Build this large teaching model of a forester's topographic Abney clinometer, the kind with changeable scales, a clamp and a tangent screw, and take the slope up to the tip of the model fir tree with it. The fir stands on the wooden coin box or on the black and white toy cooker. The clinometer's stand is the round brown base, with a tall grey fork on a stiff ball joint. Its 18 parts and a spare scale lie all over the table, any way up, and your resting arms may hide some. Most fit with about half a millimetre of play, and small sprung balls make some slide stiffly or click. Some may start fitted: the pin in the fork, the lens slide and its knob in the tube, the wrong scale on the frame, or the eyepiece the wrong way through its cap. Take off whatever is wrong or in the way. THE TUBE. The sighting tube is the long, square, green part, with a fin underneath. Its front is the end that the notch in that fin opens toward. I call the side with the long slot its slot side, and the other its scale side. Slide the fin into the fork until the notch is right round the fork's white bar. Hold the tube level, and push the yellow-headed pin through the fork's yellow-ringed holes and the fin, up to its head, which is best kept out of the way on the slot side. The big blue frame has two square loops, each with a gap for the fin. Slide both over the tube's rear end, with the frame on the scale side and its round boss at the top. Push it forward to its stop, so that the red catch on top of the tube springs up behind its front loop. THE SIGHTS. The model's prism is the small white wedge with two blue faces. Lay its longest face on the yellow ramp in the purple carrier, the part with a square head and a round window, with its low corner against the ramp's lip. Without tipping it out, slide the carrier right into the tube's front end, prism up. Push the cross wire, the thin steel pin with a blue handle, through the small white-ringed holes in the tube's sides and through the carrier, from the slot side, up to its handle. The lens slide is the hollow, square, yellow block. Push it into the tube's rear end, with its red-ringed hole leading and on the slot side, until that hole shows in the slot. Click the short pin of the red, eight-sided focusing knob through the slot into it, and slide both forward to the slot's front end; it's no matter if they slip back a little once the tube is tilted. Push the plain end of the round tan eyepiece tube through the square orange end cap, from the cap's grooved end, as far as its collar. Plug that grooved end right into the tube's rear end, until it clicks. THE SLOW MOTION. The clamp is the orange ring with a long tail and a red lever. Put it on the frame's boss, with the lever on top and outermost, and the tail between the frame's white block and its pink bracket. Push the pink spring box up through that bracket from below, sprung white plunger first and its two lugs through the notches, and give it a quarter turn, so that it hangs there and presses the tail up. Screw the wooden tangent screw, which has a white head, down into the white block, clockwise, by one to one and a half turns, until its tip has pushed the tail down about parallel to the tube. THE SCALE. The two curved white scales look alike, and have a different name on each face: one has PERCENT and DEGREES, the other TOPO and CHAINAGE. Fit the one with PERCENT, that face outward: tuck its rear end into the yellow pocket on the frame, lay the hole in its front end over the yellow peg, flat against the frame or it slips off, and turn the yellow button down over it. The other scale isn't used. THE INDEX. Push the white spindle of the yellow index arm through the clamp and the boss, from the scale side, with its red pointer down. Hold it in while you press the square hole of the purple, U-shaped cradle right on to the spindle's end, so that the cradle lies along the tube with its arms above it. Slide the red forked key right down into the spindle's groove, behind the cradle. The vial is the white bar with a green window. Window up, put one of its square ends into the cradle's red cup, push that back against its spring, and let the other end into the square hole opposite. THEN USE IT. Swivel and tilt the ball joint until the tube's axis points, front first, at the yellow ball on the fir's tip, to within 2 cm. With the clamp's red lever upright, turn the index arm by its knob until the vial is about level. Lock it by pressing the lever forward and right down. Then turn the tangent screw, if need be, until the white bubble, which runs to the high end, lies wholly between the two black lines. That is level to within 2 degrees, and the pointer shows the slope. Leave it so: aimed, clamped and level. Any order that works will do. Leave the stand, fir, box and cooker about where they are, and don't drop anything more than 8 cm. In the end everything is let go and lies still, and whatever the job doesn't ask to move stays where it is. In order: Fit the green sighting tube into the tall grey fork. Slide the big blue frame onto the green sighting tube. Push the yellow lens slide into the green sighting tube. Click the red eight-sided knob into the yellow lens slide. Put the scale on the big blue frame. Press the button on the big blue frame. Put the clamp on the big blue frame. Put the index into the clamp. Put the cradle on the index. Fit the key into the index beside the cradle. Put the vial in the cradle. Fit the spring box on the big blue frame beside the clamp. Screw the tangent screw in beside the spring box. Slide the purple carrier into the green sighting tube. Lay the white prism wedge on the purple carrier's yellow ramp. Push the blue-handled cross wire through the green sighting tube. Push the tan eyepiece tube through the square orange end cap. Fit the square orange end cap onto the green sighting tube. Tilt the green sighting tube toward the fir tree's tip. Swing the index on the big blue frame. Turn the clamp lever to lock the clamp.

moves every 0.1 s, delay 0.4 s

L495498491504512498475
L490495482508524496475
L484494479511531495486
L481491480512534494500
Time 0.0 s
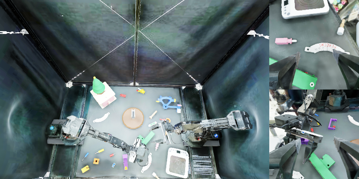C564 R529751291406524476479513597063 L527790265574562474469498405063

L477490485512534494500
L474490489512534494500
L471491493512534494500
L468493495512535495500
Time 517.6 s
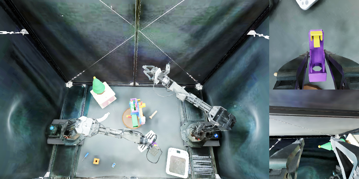C564 R519711394424509565515599504050 L541785289555584499443536427027

R498560467500469490500 L513485517497494493490
R502562463495471489500 L507489509498497496490
R510559462491473488500 L504492501
R515557461489475488500 L503492499
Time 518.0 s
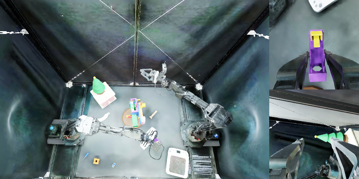C564 R514722390409507541516597520050 L545782293560580500450538422027

R522553461487477488500 L503492498
R525552460485478487500 L503494499
R530548460484479486500 L502494499
R534545460483480486500 L502495499
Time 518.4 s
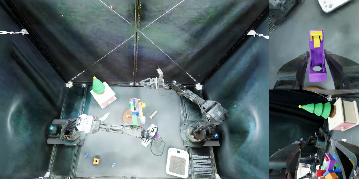C564 R516742376403521507522596518050 L546781296562579501452538421027

R538540459481481486500 L501496499
R541537458479481485500 L501496499
R535531455481482486500
R528526453483483488500 L500498500
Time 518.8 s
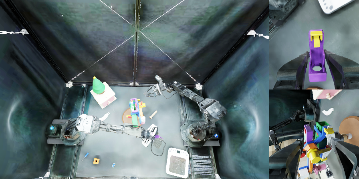C564 R526758362410536477535593508050 L547780296563578501453539421027

R515523445486484491500 L500498500
R506520438488484493500 L500498500
R502518434489484494500 L500498500
R503517435489485494500 L500498500
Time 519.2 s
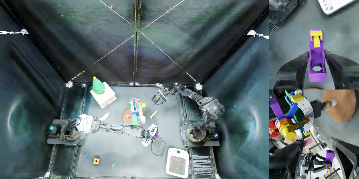C564 R538769347424543450550586498050 L547780296563578501453539421027

R506514443491487494500
R508512449492488494500
R508510459494491495500
R509508465494492496500
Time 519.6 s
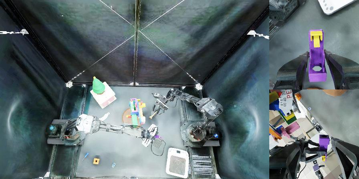C564 R540775326439541432558582498050 L547780296563578501453539421027

R506506479496496497500
R504503489497498499500
R502502495
R502501497
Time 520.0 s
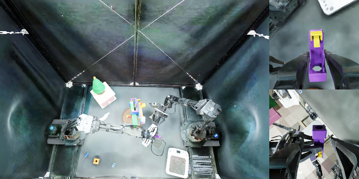C564 R542779311451540423563578501050 L547779296563578501453539421027

R502501497
R502501497
R501501497
hold
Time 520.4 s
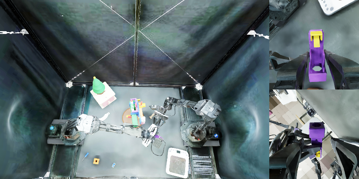C564 R543779309453540421563577501050 L547779296563578501453539421027

hold
hold
hold
R496502494
R492504489499501500500
